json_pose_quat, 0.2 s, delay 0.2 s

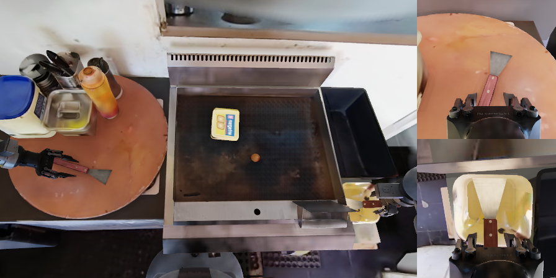R 275 -639 60, -1 -16 -99, 100 -7 0, 52. L 420 434 44, 0 -66 -75, -100 -1 1, 52. Camera 149 0 965, 39 -5 -92, -2 -100 5
{"right": {"position": [0.275, -0.639, 0.060], "rotation": [0.056, 0.730, 0.678, -0.060], "gripper": 0.052}, "left": {"position": [0.420, 0.434, 0.044], "rotation": [0.253, 0.664, -0.658, 0.249], "gripper": 0.052}}

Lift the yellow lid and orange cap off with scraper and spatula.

{"right": {"position": [0.276, -0.639, 0.059], "rotation": [0.056, 0.732, 0.677, -0.058], "gripper": 0.051}, "left": {"position": [0.422, 0.433, 0.044], "rotation": [0.251, 0.664, -0.657, 0.254], "gripper": 0.051}}
